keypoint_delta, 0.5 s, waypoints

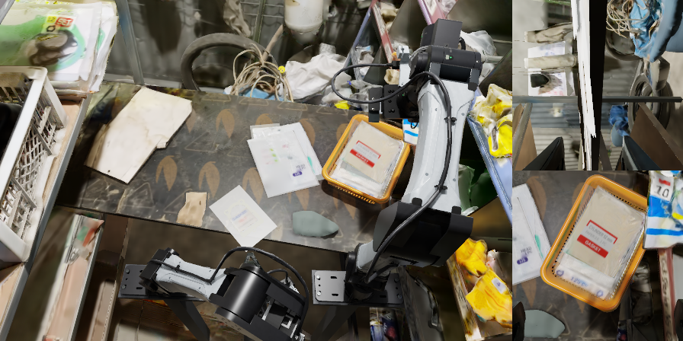R 289 571 526, 4 88 46, 100 -2 -5, 98. L -23 876 314, -7 13 99, 1 99 -13, 38. Camera 883, -1 83 56, 100 1 0

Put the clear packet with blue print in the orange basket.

R500500500500499500500499500 L502496553482496500482505498
